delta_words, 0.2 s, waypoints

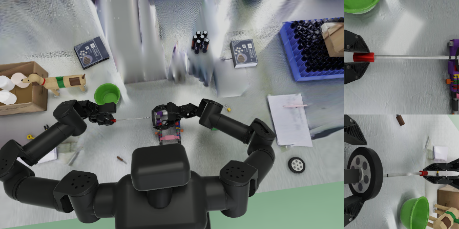R -110 1139 328, -86 51 -7, -8 0 100, 88. L -334 1116 312, 26 96 3, 10 0 -100, 18. Camera 1224, -1 96 30, 100 1 0

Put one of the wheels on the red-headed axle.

R up 1 away 3 tipaway 0 close 41 L right 8 down 1 away 1 tipaway 0 close 18
